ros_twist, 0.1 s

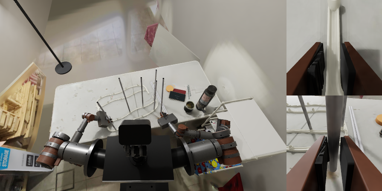R 390 -177 155, 82 36 -44, 39 -92 -1, 11. L 389 307 23, 18 -54 -83, -95 -30 -1, 15. Camera -151 -38 1366, 52 2 -85, -1 -100 -3

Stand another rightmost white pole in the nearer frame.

right_twist: {linear: {x: -0.024, y: 0.044, z: -0.010}, angular: {x: 0.06, y: -0.07, z: 0.09}}
right_gripper: {position: 0.006}
left_twist: {linear: {x: 0.000, y: 0.000, z: 0.000}, angular: {x: 0.00, y: 0.00, z: 0.00}}
left_gripper: {position: 0.008}
